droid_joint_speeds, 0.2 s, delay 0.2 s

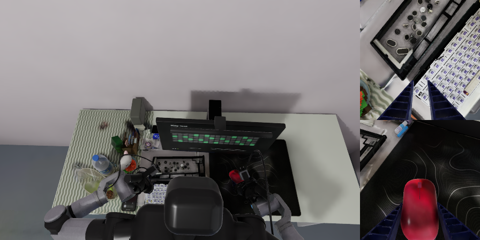R joints 21 -57 9 -123 -44 32 -92, 307 -289 51, 63 30 -71, 44 -90 0, 61. L joints -7 68 -30 -137 46 61 81, 273 178 86, 31 -35 -88, -76 -65 -1, 27. Camera -29 -7 1339, 48 3 -88, 3 -100 -2

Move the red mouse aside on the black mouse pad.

[0.25, -0.27, 0.31, 0.01, -0.04, -0.52, -0.36, 0.61, 0.00, 0.00, 0.00, 0.00, 0.00, 0.00, 0.00, 0.74]
